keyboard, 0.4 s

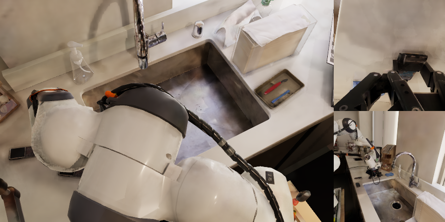R -331 945 426, -50 81 32, -61 -6 -79, 38. Camera 961, 0 87 49, 100 0 0

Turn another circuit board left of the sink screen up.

> d1 r26 w7 k21 e24 j18 x38
